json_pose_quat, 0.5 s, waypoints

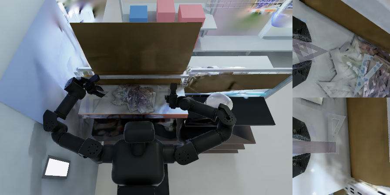R 495 -240 35, 61 -4 -79, -7 -100 -1, 27. L 526 321 46, 21 -44 -87, -91 -41 -1, 41. Camera -134 -42 1161, 48 0 -88, 0 -100 0
{"right": {"position": [0.495, -0.240, 0.035], "rotation": [0.009, 0.946, -0.036, 0.321], "gripper": 0.027}, "left": {"position": [0.526, 0.321, 0.046], "rotation": [0.135, 0.811, -0.528, 0.215], "gripper": 0.041}}

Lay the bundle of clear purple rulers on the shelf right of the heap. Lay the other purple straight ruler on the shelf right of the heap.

{"right": {"position": [0.493, -0.249, 0.025], "rotation": [0.010, 0.948, -0.038, 0.317], "gripper": 0.021}, "left": {"position": [0.523, 0.332, 0.040], "rotation": [0.136, 0.812, -0.526, 0.211], "gripper": 0.018}}
